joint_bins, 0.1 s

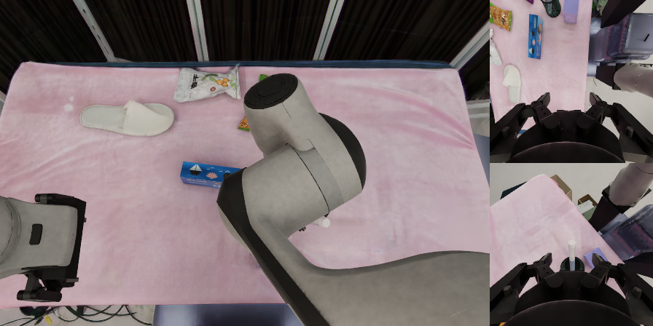R joints 17 0 2 -130 -13 111 109, 421 -154 212, -24 -31 -92, -78 62 -1, 85. L joints 0 -42 0 -153 -1 114 45, 335 251 323, 3 -2 -100, -100 -2 -3, 85. Camera 278 -24 849, 35 1 -93, -1 -100 -1

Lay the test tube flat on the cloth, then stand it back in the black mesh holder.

128 126 128 130 128 124 127 254 128 128 128 128 128 128 128 255
